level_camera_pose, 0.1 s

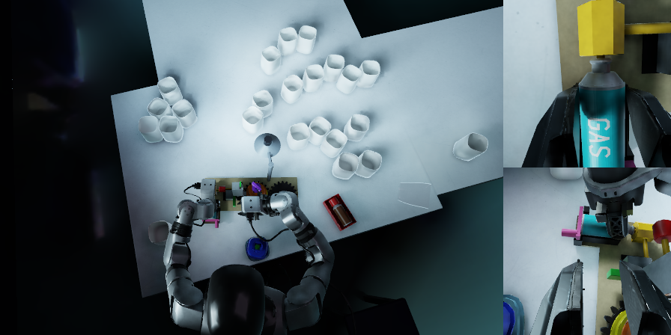R -40 1016 211, -80 60 0, -8 -11 99, 26. L -150 1112 255, 1 93 36, 100 0 -2, 35. Camera 1150, 0 94 33, 100 0 0
R490754303420560500492489599026 L463778314501593536600500498035

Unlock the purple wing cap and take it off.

R496750308423562514519502598026 L463778313501593536600500497046
